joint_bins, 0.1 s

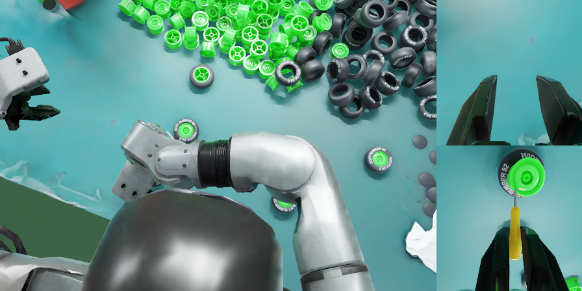R joints -102 3 88 14 -4 33 73, 204 113 75, 8 2 -100, 42 91 6, 9. L joints -13 84 6 6 -24 33 -72, 250 313 126, 30 -35 -89, -76 -65 0, 35. Camera 99 -1 723, 21 4 -98, 18 -98 0

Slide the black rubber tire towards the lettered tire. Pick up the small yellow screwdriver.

129 128 129 129 128 127 127 0 128 128 128 128 128 128 128 107
